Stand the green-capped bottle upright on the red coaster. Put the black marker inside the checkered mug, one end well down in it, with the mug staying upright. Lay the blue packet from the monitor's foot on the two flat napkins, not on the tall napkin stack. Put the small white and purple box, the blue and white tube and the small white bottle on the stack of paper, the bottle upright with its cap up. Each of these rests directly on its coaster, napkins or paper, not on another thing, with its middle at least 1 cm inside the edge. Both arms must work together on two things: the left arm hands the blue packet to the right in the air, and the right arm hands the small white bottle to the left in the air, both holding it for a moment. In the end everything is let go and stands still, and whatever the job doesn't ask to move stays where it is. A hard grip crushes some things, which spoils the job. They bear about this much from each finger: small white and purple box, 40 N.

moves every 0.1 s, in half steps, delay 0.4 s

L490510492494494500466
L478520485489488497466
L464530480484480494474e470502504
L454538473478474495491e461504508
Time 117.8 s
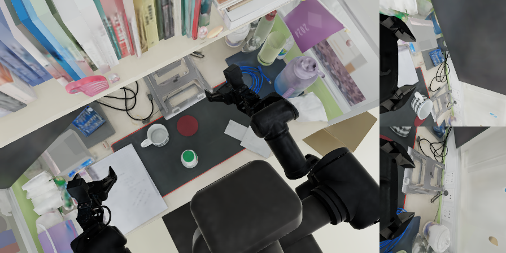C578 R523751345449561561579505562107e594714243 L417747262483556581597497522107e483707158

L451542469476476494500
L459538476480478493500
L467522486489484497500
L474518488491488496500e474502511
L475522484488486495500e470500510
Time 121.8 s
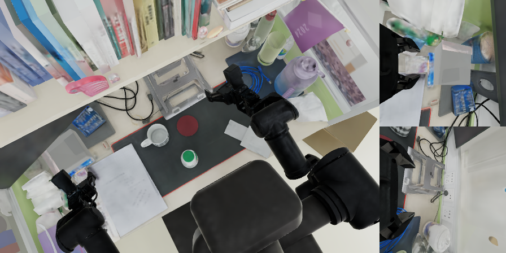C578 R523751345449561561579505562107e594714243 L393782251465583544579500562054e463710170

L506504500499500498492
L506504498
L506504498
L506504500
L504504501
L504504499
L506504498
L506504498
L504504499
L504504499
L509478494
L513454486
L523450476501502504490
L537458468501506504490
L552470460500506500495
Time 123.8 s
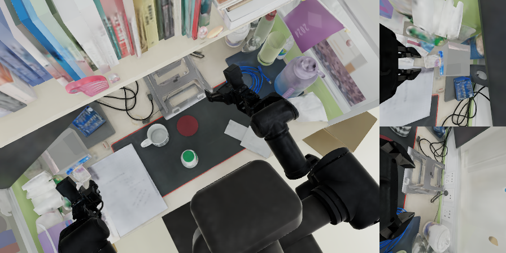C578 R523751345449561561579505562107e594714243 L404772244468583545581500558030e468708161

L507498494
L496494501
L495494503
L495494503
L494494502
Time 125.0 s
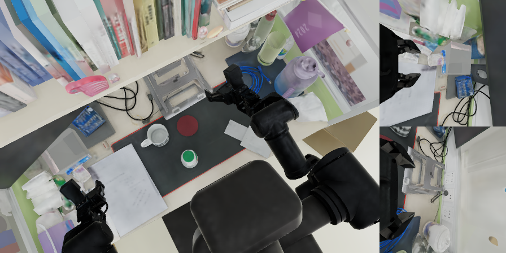C578 R523751345449561561579505562107e594714243 L405771244466583544579500561060e470707159

L478492512
L485494512500496500500
L484494510500494500500
L486494510
L488494509500496500500e484496502
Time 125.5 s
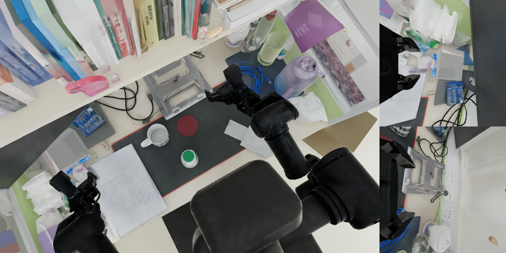C578 R523751345449561561579505562107e594714243 L398768250462583541573500568064e467710168

L487494507501494502500e482496501
L487496505
L495500503
hold
hold
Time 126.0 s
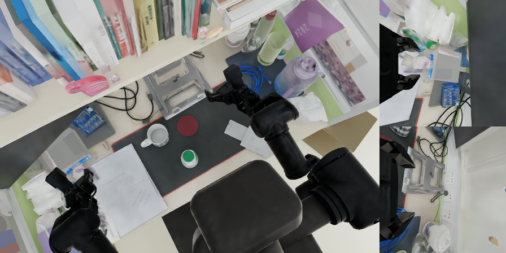C578 R523751345449561561579505562107e594714243 L395767252460583540570500571064e464711171

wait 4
L497504503495502495493
L492510508491504490493
L482516517484506486494
L480526520478510481500
L481528522484508486500e429478545
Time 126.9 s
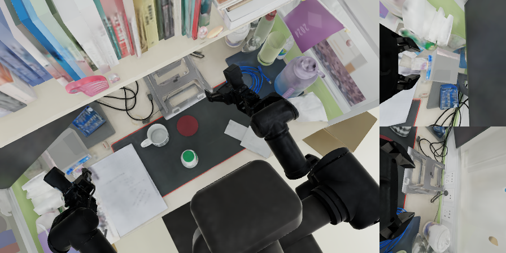C578 R523751345449561561579505562107e594714243 L394767253460583539570500572064e462710172

L484530517491504490500e447480526
L489532507492504492500
L493522506495502495500
L495516505
L499518502
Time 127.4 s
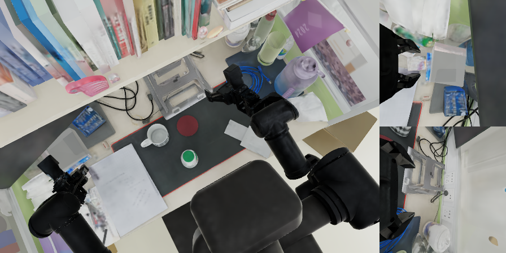C578 R523751345449561561579505562107e594714243 L391773256474592529574500567059e449708182

L500516500e486492495
L500514500e486492493
L497516495
L501516498
L499512498
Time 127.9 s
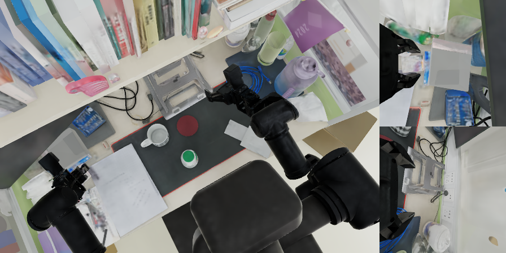C578 R523751345449561561579505562107e594714243 L390779258477594527574500567059e445706185

L500506500498500501470
L500502500498500501470
L500500500500500500480
L502502499500500500490
L502502499500500500490
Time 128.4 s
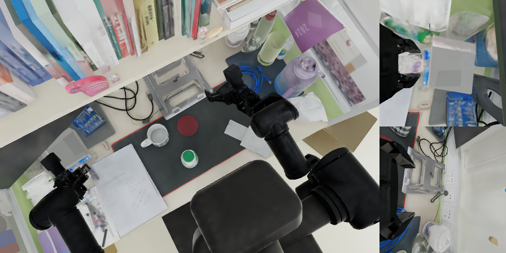C578 R523751345449561561579505562107e594714243 L390782257477594526575500567054e443705184

L502502499500500500490
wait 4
L502480499
L503458497
L523442486502512499490
L546440471502522499490
L555466457499524502490
L557490456499524502490e491472418
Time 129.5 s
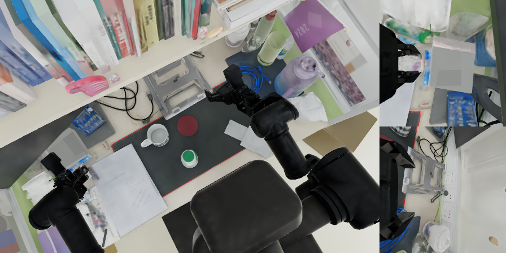C578 R523751345449561561579505562107e594714243 L390780257477594525575501566041e443705183

L557500458500524500490e484464422
L554504453496524501490
L563504455498526499490
L560502460498524501490
L559502456496524501490
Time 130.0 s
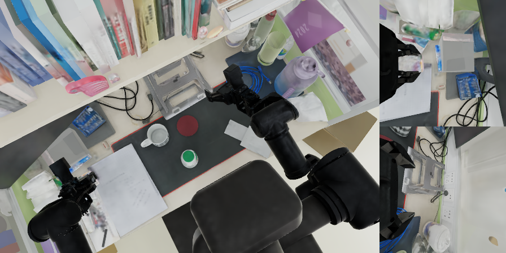C578 R523751345449561561579505562107e594714243 L403771251482594531586499552041e444702169

L564502459498526499490e488452445
L559502458498524501490e487452450
L554512461498520501490
L546518470498518499490
L537518474498514499490
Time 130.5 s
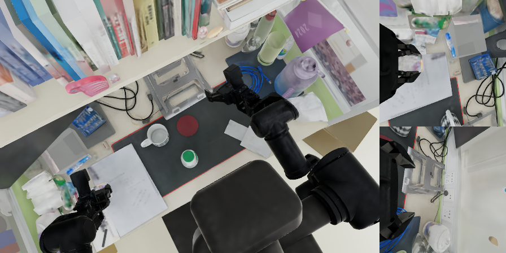C578 R523751345449561561579505562107e594714243 L418771241489594533595499532041e443694154

L526512481500510500490
L519508487500508500490
L509512494
L502516499
L499516498
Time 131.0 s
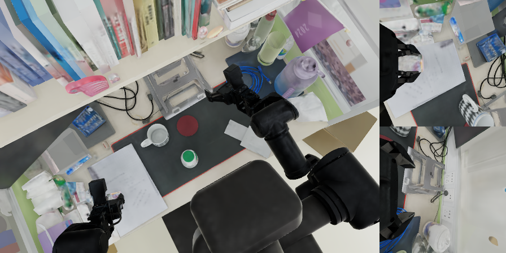C578 R523751345449561561579505562107e594714243 L429774234495594534599499517041e441686146

L498512501
L499512502
L499512502
L501512502
L501506502
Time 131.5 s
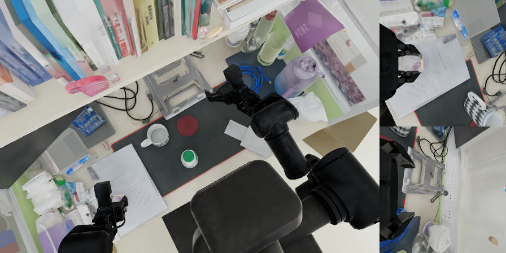C578 R523751345449561561579505562107e594714243 L431777232496594534599500514041e441685146

hold
L497498505
L497500503
L499500502
hold
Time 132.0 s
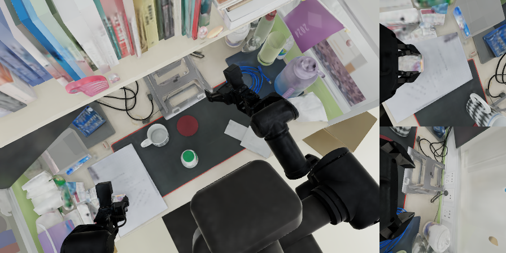C578 R523751345449561561579505562107e594714243 L432780232496594534599500514041e442686146

L499498502500500500529
L500500500500500500529
L500500500500500500521
L500500500500500500506
hold
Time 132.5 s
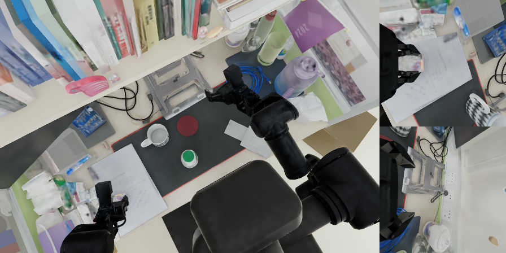C578 R523751345449561561579505562107e594714243 L431780232496594534599500514044e442686146

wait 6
L500474500
L498450501
L471448516500494500526
L447460528501490502526
L444466537503488503518
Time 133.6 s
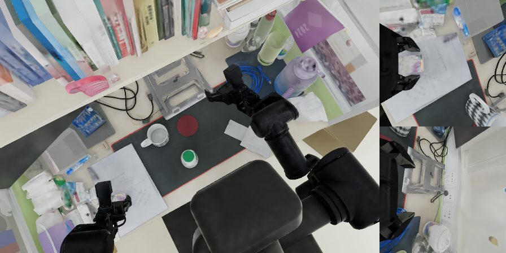C578 R523751345449561561579505562107e594714243 L432779232496594534599499515066e441686147

L442486538502486501505
L436502541502484501500
L435508544500484500500
L462506530500490500500
L459504531502490501500
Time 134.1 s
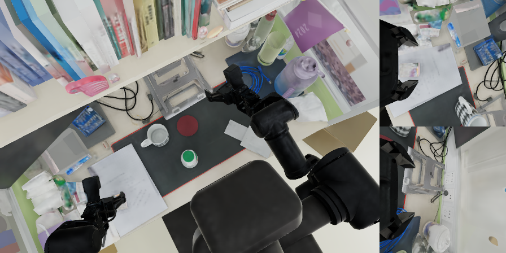C578 R523751345449561561579505562107e594714243 L424770236494594533598499521091e439687149

L449510534500488500500
L438510541500486500500
L460504531502490499500
L462506528502490499500
L456510528500488500500
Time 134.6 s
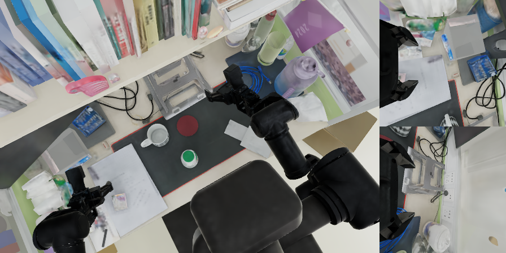C578 R523751345449561561579505562107e594714243 L410772244489594532595500532091e437692159

L454506530500490500500
L464504528500492500500
L474504521500494500500
L480504518502494499500
L481502513e489494513
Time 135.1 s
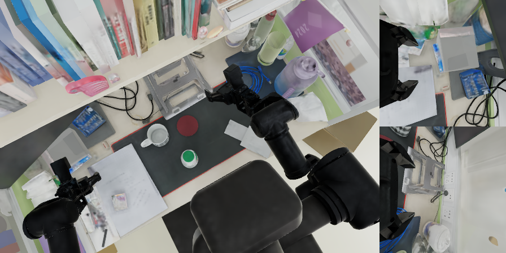C578 R523751345449561561579505562107e594714243 L399774252486594531591500542091e434695170

L484502510500496500500e488492511
L483502506
L486500508501496502500
L486500508
L488502509
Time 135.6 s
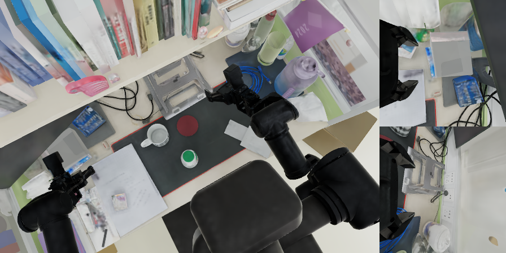C578 R523751345449561561579505562107e594714243 L393776256485594530589499546091e432695176

L490500509500498500500
L495500505
hold
hold
hold
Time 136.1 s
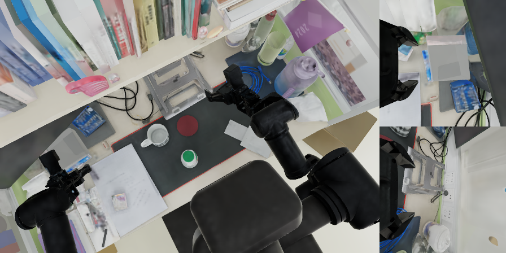C578 R523751345449561561579505562107e594714243 L389776258483594530587500549091e431695179

L496516507
L491532513
L495540514
L497540511
L500536506
L501530502
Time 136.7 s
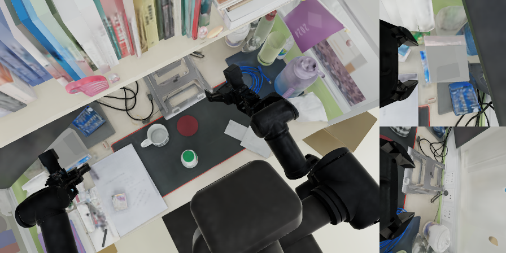C578 R523751345449561561579505562107e594714243 L388778259483594529587500549091e431695181

L500516500
L502504499
L513500509
L523500517
L530502521
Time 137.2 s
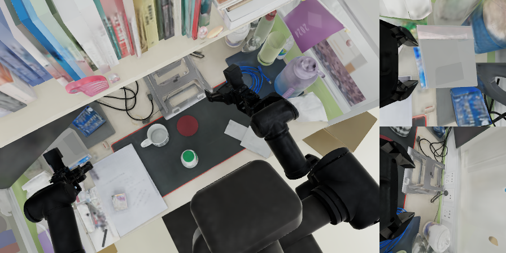C578 R523751345449561561579505562107e594714243 L387787260483594529587500549091e432697185

L531500523
L533500523
L535502524
L532500521
L532500521
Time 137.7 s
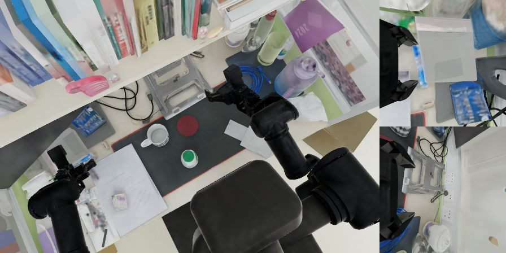C578 R523751345449561561579505562107e594714243 L390787263482594529587501549091e433698187

L522478507
L513454493
L502448493499514502500
L501454496497528505500
L502470501495534505460
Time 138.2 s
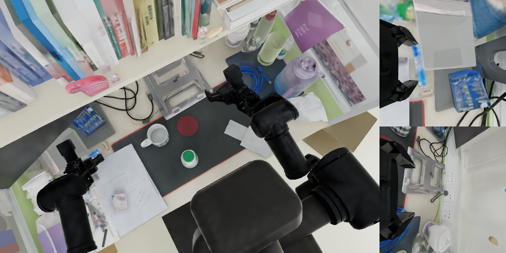C578 R523751345449561561579505562107e594714243 L398786268483594529587500549092e436700188

L503482505493536506460
L502488508494538508460
L501488510494538508471
L502492508493536506483
L503492510493536506492
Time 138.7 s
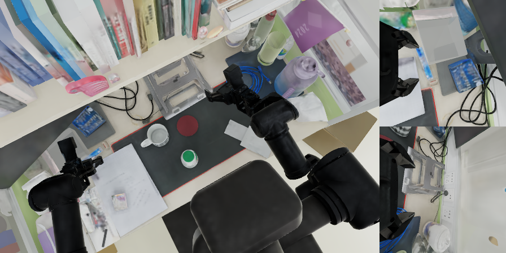C578 R523751345449561561579505562107e594714243 L401777267488595529595503531073e430695185

L502494508494536508500
L503494510494538508500
L502496508493538506500
L501494510493536506500
L502494508493536506500
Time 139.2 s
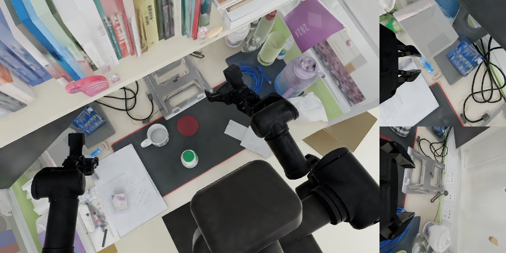C578 R523751345449561561579505562107e594714243 L402775269492596527600509498037e422687187

L502496508493536506500
L502496508493536506500
L502496508495536505500
L500496506493536506500
L499496504493536506500
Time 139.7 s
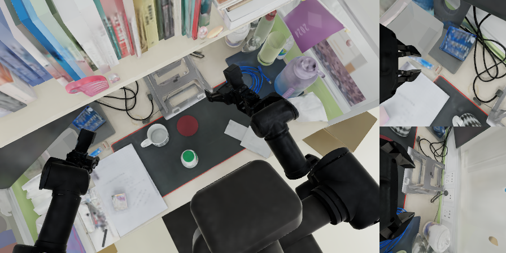C578 R523751345449561561579505562107e594714243 L403774272496597524593512464037e418681191

L500496508495534505500
L499498504493534506500
L499498504493528506500
L499498502497520505500
L501498502499510502500
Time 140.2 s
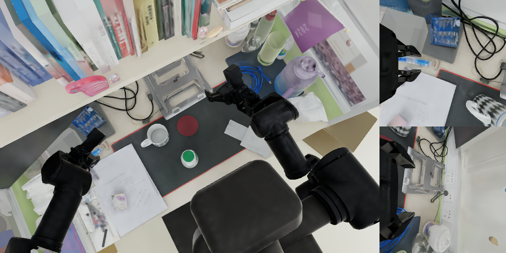C578 R523751345449561561579505562107e594714243 L404773275499598519574514435037e416677194

hold
hold
hold
hold
L499510502495498497500
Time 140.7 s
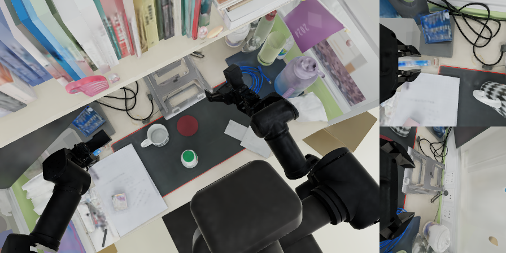C578 R523751345449561561579505562107e594714243 L405773275499599516560514422037e415676196

L498522507493494496500
L499528513493494496500
L502530508495496497500
L502526506498498499500
L501522504497498497500
L502514501
L502510499
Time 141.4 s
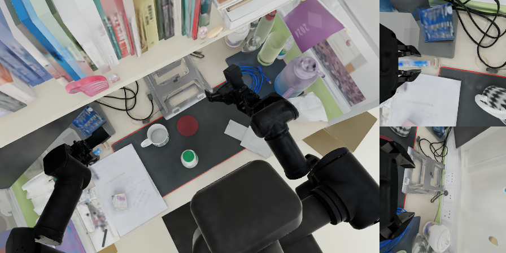C578 R523751345449561561579505562107e594714243 L404777276500599511563509423037e416678200

L504512499
L504516499
L504518501
L504516501
L504510499498500501470
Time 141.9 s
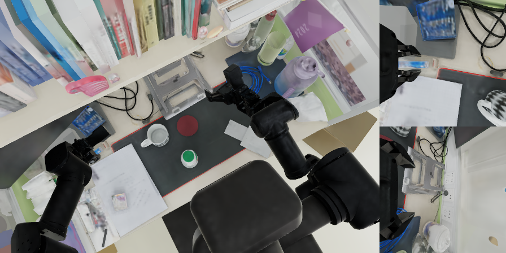C578 R523751345449561561579505562107e594714243 L403781277501599510564507424037e418680203

L504504499500500500470
L504502501500502500481
hold
hold
hold
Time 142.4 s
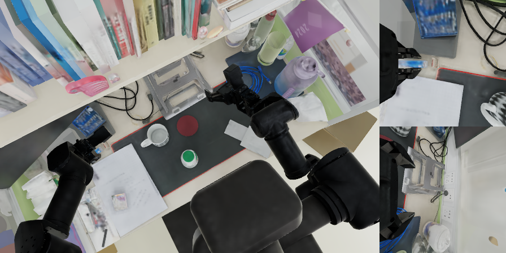C578 R523751345449561561579505562107e594714243 L403784277501600510565507424018e419681204

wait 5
L507482494
L512462489
L532446479500496500500
L556436475499492498500
L569454478499492498500
L567476480499492498500
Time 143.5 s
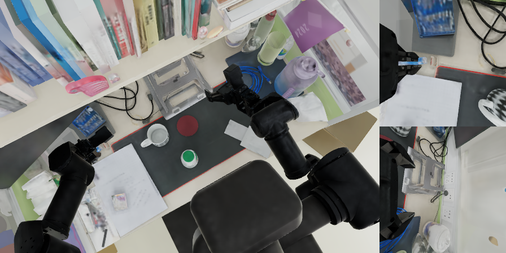C578 R523751345449561561579505562107e594714243 L405782276501600509564506423009e419681203

L563486482499492498500
L561486480499492498500
L565486479499492498500
L563488482499492498500
L565490479499492498500
